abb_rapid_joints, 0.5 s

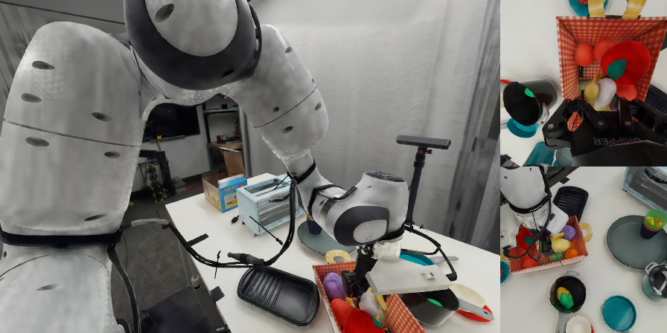R joints 0 22 -13 -129 10 151 -77, 528 -127 94, 0 0 -100, -83 56 0, 60. Camera 110 -280 590, 52 80 -29, 82 -56 -9
MoveAbsJ [0.1,22.3,-12.9,-128.5,10.5,151.1,-76.6], vmax, fine, tool0;
g_MoveTo 59.9;

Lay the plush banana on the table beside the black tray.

MoveAbsJ [0.6,20.1,-13.6,-128.9,9.4,149.3,-75.9], vmax, fine, tool0;
g_MoveTo 14.4;
